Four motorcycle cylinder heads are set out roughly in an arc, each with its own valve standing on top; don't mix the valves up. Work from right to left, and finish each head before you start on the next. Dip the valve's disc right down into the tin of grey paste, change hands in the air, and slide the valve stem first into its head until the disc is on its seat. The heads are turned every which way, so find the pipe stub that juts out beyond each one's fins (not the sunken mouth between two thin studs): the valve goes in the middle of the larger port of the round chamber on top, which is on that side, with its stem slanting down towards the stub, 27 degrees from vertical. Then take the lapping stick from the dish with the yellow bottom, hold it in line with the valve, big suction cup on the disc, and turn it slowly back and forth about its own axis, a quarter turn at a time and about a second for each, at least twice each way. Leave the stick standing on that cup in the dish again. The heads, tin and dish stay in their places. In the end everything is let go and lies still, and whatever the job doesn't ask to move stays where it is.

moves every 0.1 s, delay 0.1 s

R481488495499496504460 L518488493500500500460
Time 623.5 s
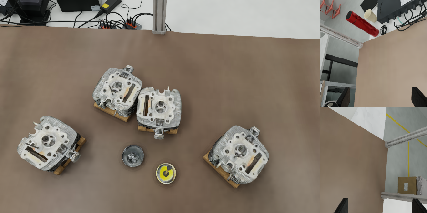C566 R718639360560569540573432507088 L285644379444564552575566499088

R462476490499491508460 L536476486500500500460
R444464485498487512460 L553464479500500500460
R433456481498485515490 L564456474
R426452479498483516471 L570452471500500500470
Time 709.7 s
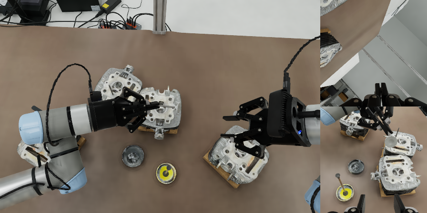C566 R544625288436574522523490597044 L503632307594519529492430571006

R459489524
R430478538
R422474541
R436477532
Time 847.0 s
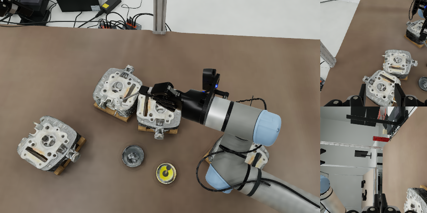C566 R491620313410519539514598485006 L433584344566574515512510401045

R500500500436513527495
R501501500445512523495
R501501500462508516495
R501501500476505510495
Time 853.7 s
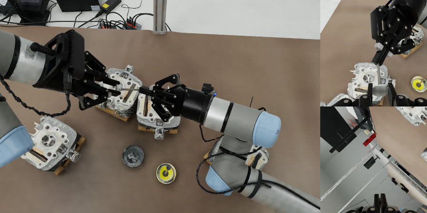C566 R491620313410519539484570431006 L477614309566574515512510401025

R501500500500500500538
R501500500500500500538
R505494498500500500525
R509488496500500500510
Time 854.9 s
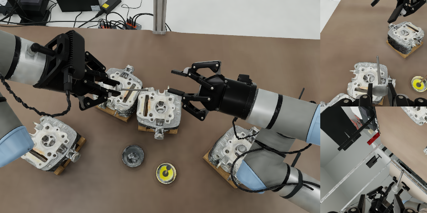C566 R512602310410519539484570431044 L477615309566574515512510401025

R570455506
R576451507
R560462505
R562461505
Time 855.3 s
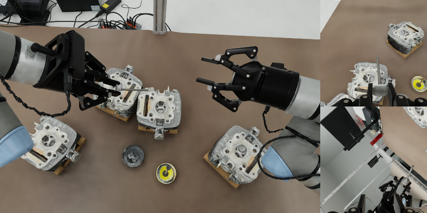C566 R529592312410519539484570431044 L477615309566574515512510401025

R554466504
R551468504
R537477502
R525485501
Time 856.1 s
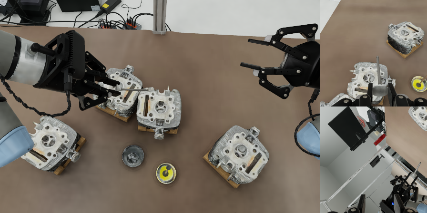C566 R545582314410519539484570431044 L477615309566574515512510401025

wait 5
L498502501500500501490
L491507502501501503490
L480516505503503507490
L465527508505505511490
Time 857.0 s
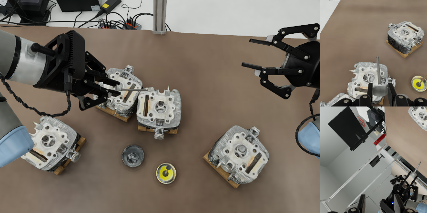C566 R545582313410519539484570431044 L477615309565574515512510401025

L450538510506507516490
L435547511507509520490
L421554510508511524490
L409559508507513527490
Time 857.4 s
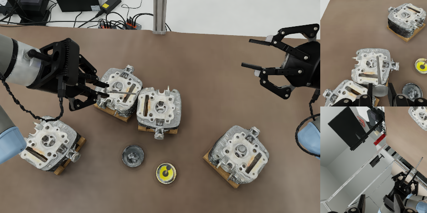C566 R545582313410519539484570431044 L464624311556582516503517401025

L398561505506516529490
L390561500504518531490
L384559495502519531490
L381554489499520531490
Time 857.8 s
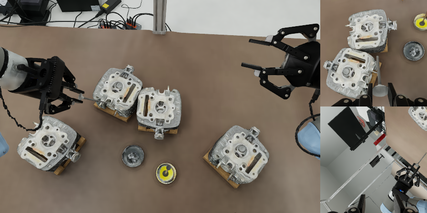C566 R545582313410519539484570431044 L440639313536592514486521403025

L381549484497521529490
L385543479495520527490
L391536476493520525490
L401530475492518522490
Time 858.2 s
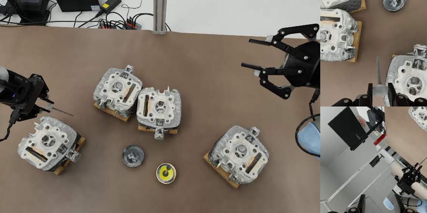C566 R545582313410519539484570431044 L413650309515599508465513407025

L414523475492516519490
L430517478493513515490
L449512483494509511490
L466507489496506507490
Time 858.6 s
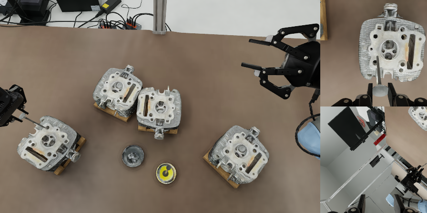C566 R545582313410519539484570431044 L395655304502600501454502411025

L480504493498503504490
L489503496
L494502498
L496501499
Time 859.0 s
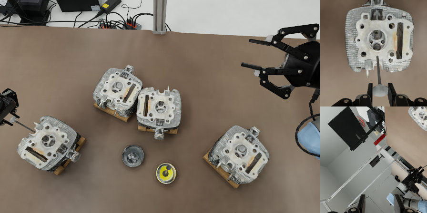C566 R545582313410519539484570431044 L389657302498600499450498413025

L497501499
hold
hold
hold
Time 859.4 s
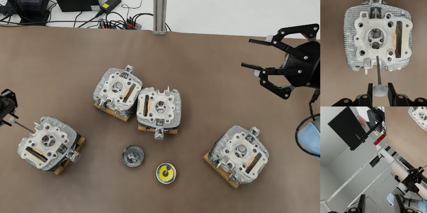C566 R545582313410519539484570431044 L388657302497600499450498413025

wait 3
L512514495
L534540483
L545553476500499499490
L540547478
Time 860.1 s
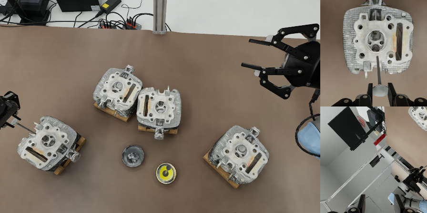C566 R545582313410519539484570431044 L392662300497600499450498413025

L529534484
L517520490
L509510495
L504505498
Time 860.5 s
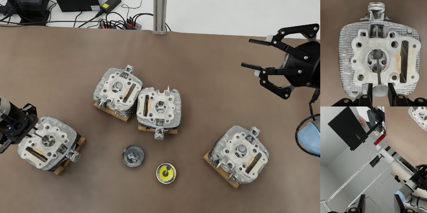C566 R545582313410519539484570431044 L399670296498600499451498413025

L502502499
hold
hold
hold
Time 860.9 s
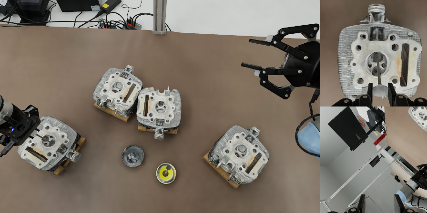C566 R545582313410519539484570431044 L400671295498600499451498413025

hold
L500500501
L501501500
L501502500
L501503500
L501504499
L502504499
L502505499
L502505499
L503506499
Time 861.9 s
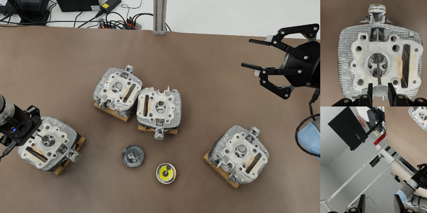C566 R545582313410519539484570431044 L400672295498600499451498413025

L503506498
L503506498
L504507498
L504507498
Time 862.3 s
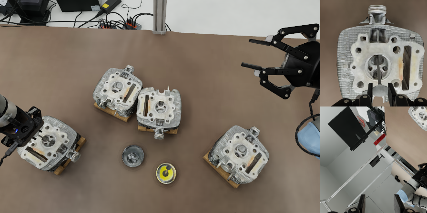C566 R545582313410519539484570431044 L401673295498600499451498413025

L504508498
L504509497
L504509497
L505510497
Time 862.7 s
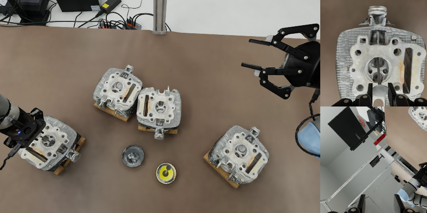C566 R545582313410519539484570431044 L402675295498600499451498413025

L505511497
L505511497
L506512497
L506512497
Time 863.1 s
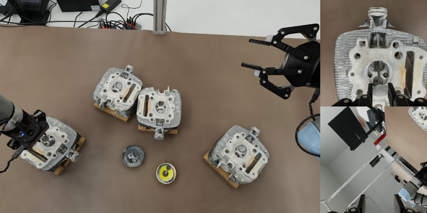C566 R545582313410519539484570431044 L403677294498600499451498413025

L506511497
L505510497
L504509498
L504509498
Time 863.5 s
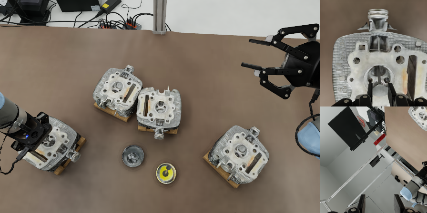C566 R545582313410519539484570431044 L404680293498600499451498413025

L504508498
L503507498
L503506498
L503506498
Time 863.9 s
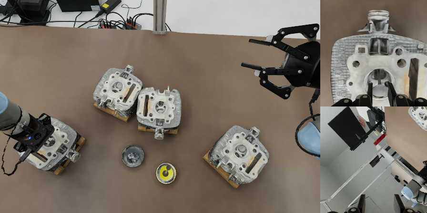C566 R545582313410519539484570431044 L405682293498600499451498413025

L503505498
L503505498
L502505499
L502504499
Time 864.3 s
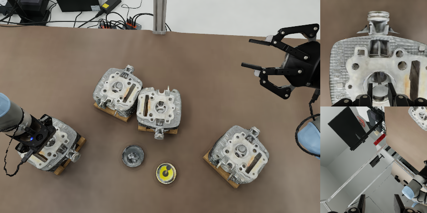C566 R545582313410519539484570431044 L405683292498600499451498413025

L502504499
L502504499
L502504499
L502504499
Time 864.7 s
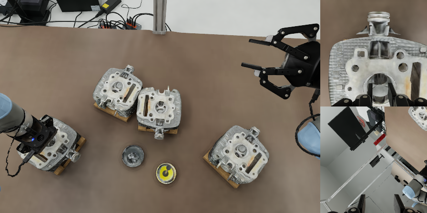C566 R545582313410519539484570431044 L406684292498600499451498413025

L502504498
L502504498
L502504498
L502504499
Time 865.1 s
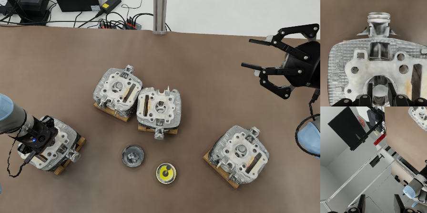C566 R545582313410519539484570431044 L406685292498600499451498413025

L502504499
L502504499
L502503499
L501502499
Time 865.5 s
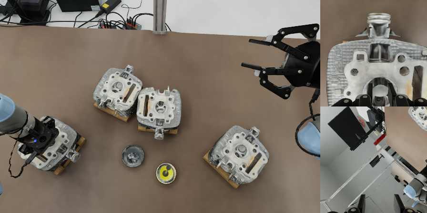C566 R545582313410519539484570431044 L407686292498600499451498413025

hold
hold
hold
L500500500500500500519
L500500500500500500519
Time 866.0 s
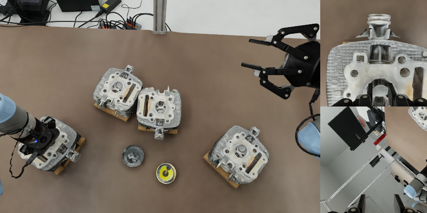C566 R545582313410519539484570431044 L407686292498600499451498413025

L500500500500500500519
L500500500500500500519
L500490500500500500514
L500480500
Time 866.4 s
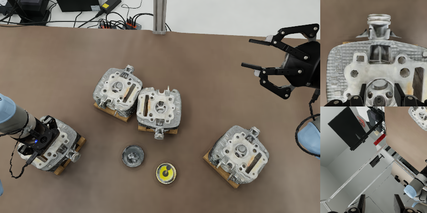C566 R545582313410519539484570431044 L407686292498600499451498413044

L517469496500493500500
L535460493500486499500
L551456489500478499500
L562453486501474499500
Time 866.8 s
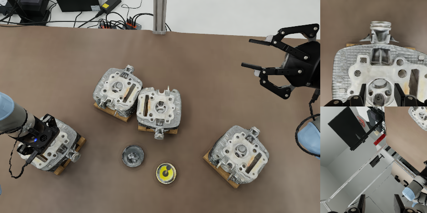C566 R545582313410519539484570431044 L412679291498600499457498410044

L550464488500479499500
L536474491501485500500
L520485495500491500500
L510492497500495500500
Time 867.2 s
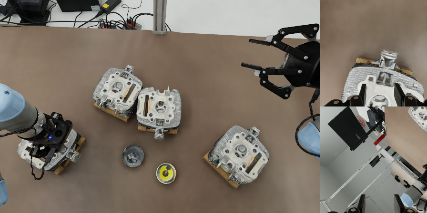C566 R545582313410519539484570431044 L423671288499600499473499404044

L505496499
L503498499
L502498500
hold
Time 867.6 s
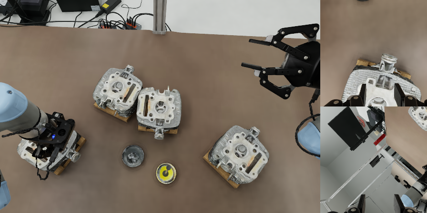C566 R545582313410519539484570431044 L424670288499600499475499403044

hold
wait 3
L505502501
L524504501500497500500
L552507500501493500500
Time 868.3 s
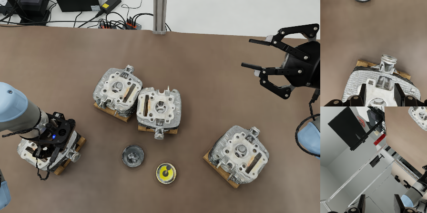C566 R545582313410519539484570431044 L425669288499600499475499403044

L586508497501488501500
L619505490501484501500
L601502490500486501500
L620495482500484501500
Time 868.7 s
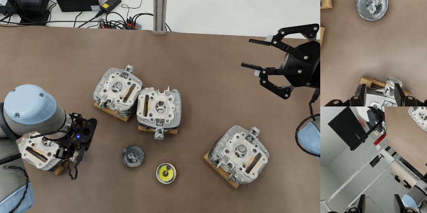C566 R545582313410519539484570431044 L446671287499600499485499401044

L634485473500482500500
L610485476500485500500
L623475467501484500500
L625465460501483500500
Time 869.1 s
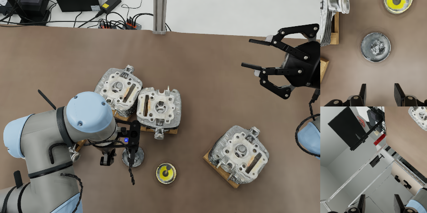C566 R545582313410519539484570431044 L474668282499600499498499400044

L598470467501487500500
L598464463500486499500
L586463464500488499500
L570467469500490499500
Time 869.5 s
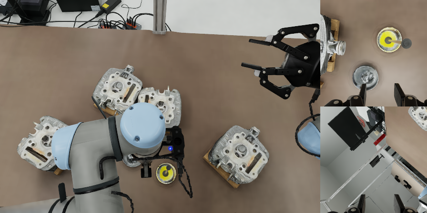C566 R545582313410519539484570431044 L499660273500600500510500400044

L550476477500493500500
L530485486500495500500
L516492492
L508496496
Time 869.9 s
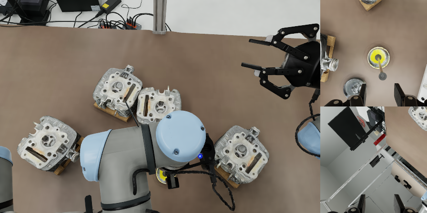C566 R545582313410519539484570431044 L511655268500600500515500401044

L504498498
L502499498
hold
hold
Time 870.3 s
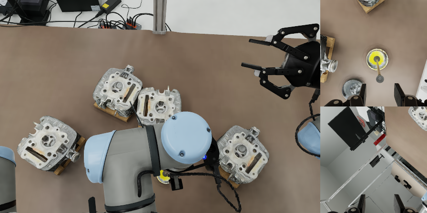C566 R545582313410519539484570431044 L512654267500600500516500401044

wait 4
L500517501
L499547500
L497563499
L496557498
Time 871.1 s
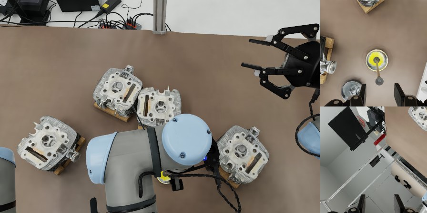C566 R545582313410519539484570431044 L512660267500600500516500401044

L496542498
L497525499
L498513499
L499506500
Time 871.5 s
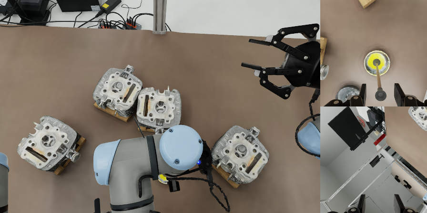C566 R545582313410519539484570431044 L511670267500600500516500401044

hold
L500497501
L500496501
L500495500
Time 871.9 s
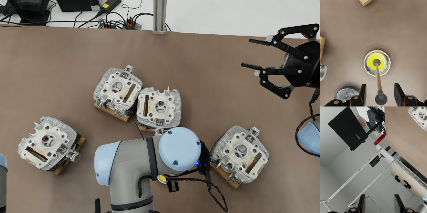C566 R545582313410519539484570431044 L511671267500600500516500401044

L500495500
L501495501
L502496501
L502498501
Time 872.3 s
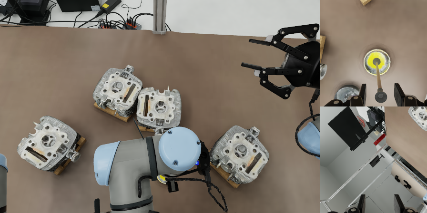C566 R545582313410519539484570431044 L511670267500600500516500401044

hold
hold
hold
hold
L500501500500500500460
